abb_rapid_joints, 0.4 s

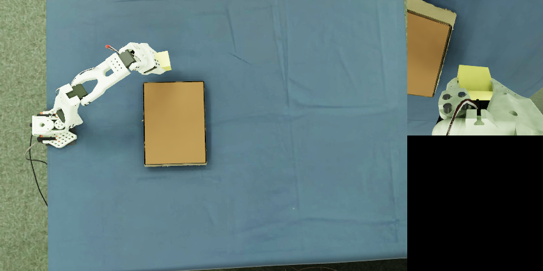R joints -32 25 -29 70 -99, 257 154 81, 35 22 -91, -37 92 8, 35. Camera 334 -131 1209, 3 8 -100, 100 -3 3
MoveAbsJ [-32.4,24.9,-29.0,69.6,-98.6], vmax, fine, tool0;
g_MoveTo 35.3;

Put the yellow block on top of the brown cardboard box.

MoveAbsJ [-20.5,22.9,-26.6,69.6,-94.0], vmax, fine, tool0;
g_MoveTo 22.1;
